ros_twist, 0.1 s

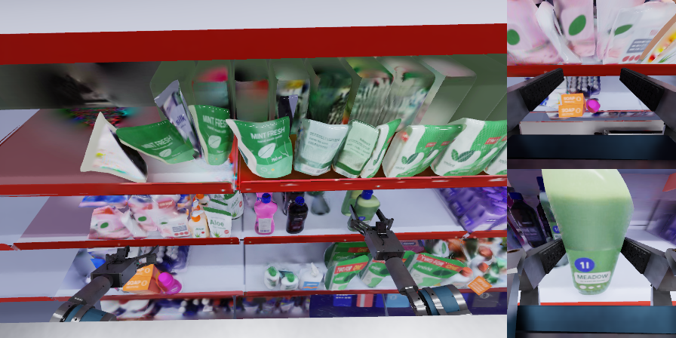R 575 -399 118, 98 -2 -21, -1 -100 2, 78. L 456 386 67, 76 0 -65, 0 -100 0, 92. Base. Camera 49 -1 848, 71 0 -71, -1 -100 -1

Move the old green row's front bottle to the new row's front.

right_twist: {linear: {x: -0.001, y: 0.000, z: -0.019}, angular: {x: 0.00, y: 0.00, z: 0.00}}
right_gripper: {position: 0.067}
left_twist: {linear: {x: 0.000, y: 0.000, z: 0.000}, angular: {x: 0.00, y: 0.00, z: 0.00}}
left_gripper: {position: 0.092}
cmd_vel: {linear: {x: 0.000, y: 0.000}, angular: {z: 0.00}}
